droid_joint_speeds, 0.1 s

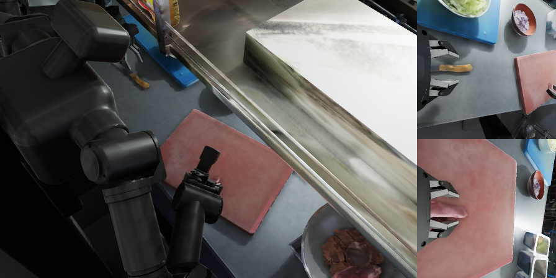R joints 27 -50 21 -134 -54 42 -32, 271 -183 39, 55 22 -81, 36 -93 0, 55. L joints 12 67 -5 -98 4 5 -69, 346 394 104, 5 -46 -89, -100 -9 -1, 52. Camera -113 -656 1171, 36 45 -82, 78 -62 0

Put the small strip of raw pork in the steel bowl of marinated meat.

[-0.02, 0.01, -0.01, 0.00, -0.03, 0.03, 0.00, 0.61, 0.00, 0.00, 0.00, 0.00, 0.00, 0.00, 0.00, 0.51]
